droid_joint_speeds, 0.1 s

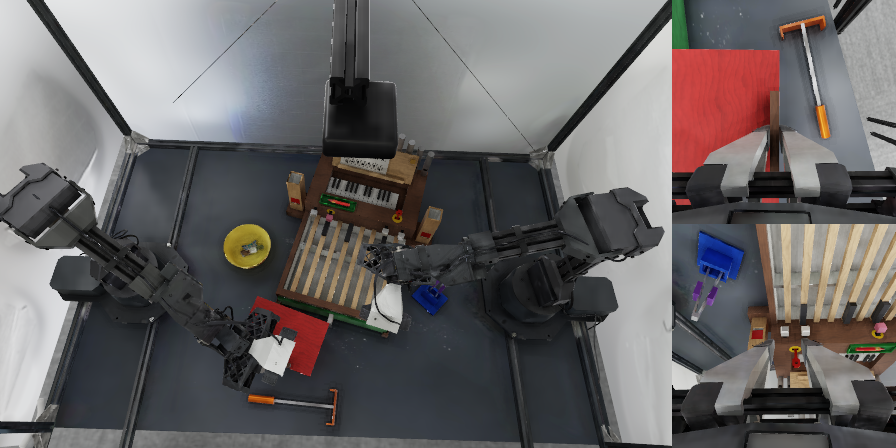R joints 8 3 10 -20 85 -62, 15 -124 206, 34 -8 -94, 24 97 0, 27. L joints -30 -3 31 11 40 -19, -177 128 134, -12 -38 -92, -95 31 0, 8. Camera -283 6 998, 43 0 -90, 4 -100 2

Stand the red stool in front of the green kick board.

[0.00, 0.00, 0.00, 0.00, 0.00, 0.00, 0.57, 0.14, 0.48, -0.56, -0.02, 0.09, 0.02, 1.00]
